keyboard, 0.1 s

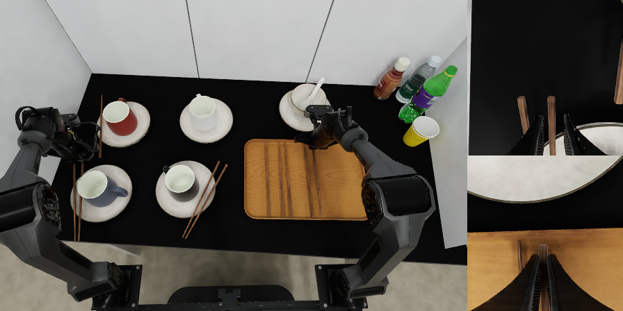R 252 800 428, 0 97 25, 100 0 -1, 5. L -463 773 362, -10 99 0, 98 10 18, 16. Camera 832, 0 90 44, 100 0 0

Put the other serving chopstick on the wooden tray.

R> a1 x5 L> a1 f2 k1
